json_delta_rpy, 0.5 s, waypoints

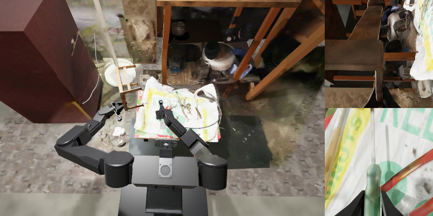R 497 58 76, 40 37 -84, 34 -91 -24, 19. L 492 292 239, 58 -81 -1, -1 0 -100, 3. Camera -136 12 1262, 51 1 -86, 3 -100 0

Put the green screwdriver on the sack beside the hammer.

{"right": {"position": {"x": 3.1, "y": 60.1, "z": -10.0}, "rotation": {"roll": 2.2, "pitch": 2.1, "yaw": -10.0}, "grip": 0.00}, "left": {"position": {"x": -0.6, "y": -0.3, "z": -0.9}, "rotation": {"roll": -0.2, "pitch": -0.2, "yaw": -0.1}, "grip": 0.00}}
